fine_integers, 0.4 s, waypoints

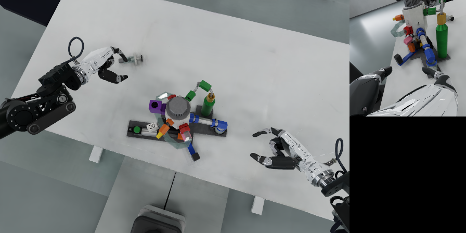R 407 -170 129, -19 92 -33, 95 9 -28, 51, tips -1 93 197, -1 172 206, -11 117 143, -31 122 144, -48 129 144. L 510 264 79, 33 -63 -70, 92 38 9, 46, tips 26 95 198, 28 169 208, 31 119 145, 50 121 142, 66 128 140. Camera 241 -21 760, 25 12 -96, 36 -93 -2
40729,-17036,12889,-14719,-13220,-7102,5080,-58,9336,19681,-87,17226,20629,-1098,11705,14323,-3052,12178,14420,-4800,12942,14445,51020,26388,7899,13635,19712,-4679,4589,2613,9472,19809,2796,16860,20801,3118,11904,14549,4956,12116,14225,6618,12816,13968

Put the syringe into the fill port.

40722,-17020,12888,-14729,-13209,-7097,5425,-71,9421,19681,-92,17160,20624,-1098,11706,14322,-3051,12179,14417,-4799,12942,14445,55687,28893,5147,14865,21677,-2186,4278,2614,9517,19808,2798,16815,20795,3117,11904,14548,4947,12119,14202,6617,12816,13968
